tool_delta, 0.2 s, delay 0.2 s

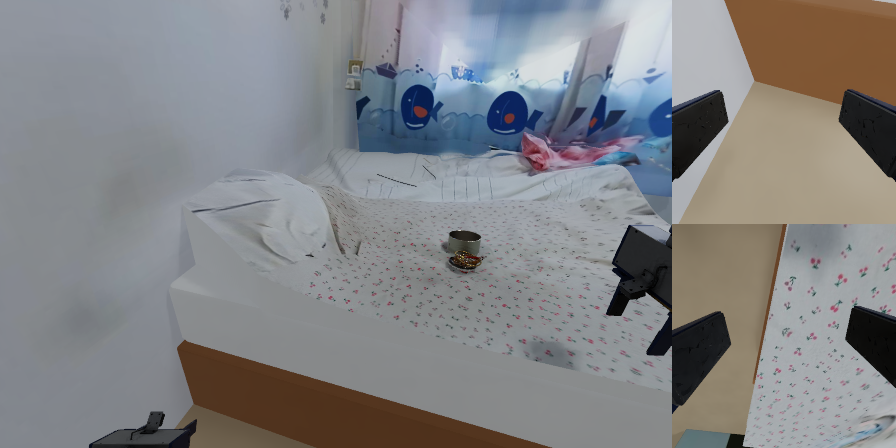R 541 427 438, 0 100 1, 3 -1 100, 86. L -388 761 466, -1 68 73, 100 1 1, 86. Base. Camera 561, 0 44 90, 100 0 0

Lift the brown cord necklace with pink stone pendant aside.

R500500500 L500500500 B513486521
